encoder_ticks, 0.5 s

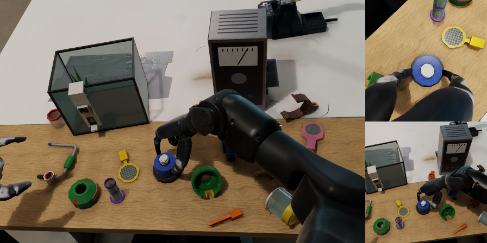R joints -60 -18 57 22 -16 -1 41, 434 30 32, -39 33 -86, 65 76 0, 47, tips -18 69 182, -20 138 190, -26 87 129, -44 91 126, -64 96 121. L joints 7 15 28 -47 16 30 -41, 317 253 171, 45 -84 -30, 89 39 25, 79, tips 8 78 158, 8 178 161, 19 114 109, 36 109 105, 54 114 103. Camera 12 -189 710, 60 23 -76, 19 -97 -14
1367,1841,2697,2297,1869,2036,2519,47,-18,69,182,-20,138,190,-26,87,129,-44,91,126,-64,96,121,2131,2223,2361,1511,2232,2390,1587,79,8,78,158,8,178,161,19,114,109,36,109,105,54,114,103

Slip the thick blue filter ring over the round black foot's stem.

1367,1845,2700,2299,1866,2039,2521,56,-18,68,182,-20,139,190,-26,87,129,-44,91,126,-64,96,121,2131,2223,2361,1511,2232,2390,1587,79,8,78,158,8,178,161,19,114,109,36,109,105,54,114,103
